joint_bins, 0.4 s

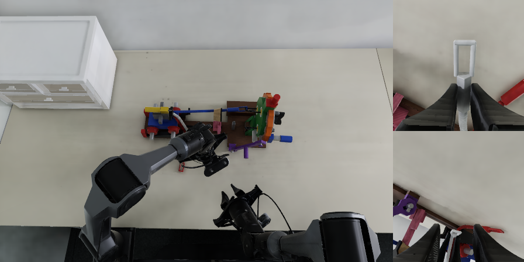R joints 91 96 -22 -93 46 -51, 154 -57 69, 70 27 -66, -58 76 -30, 29. L joints -47 115 -74 8 48 100, 284 28 56, 14 0 -99, -50 86 -7, 11. Camera -11 4 989, 37 5 -93, 2 -100 -4

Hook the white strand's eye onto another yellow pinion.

128 128 128 128 128 128 76 113 105 118 137 141 63 0
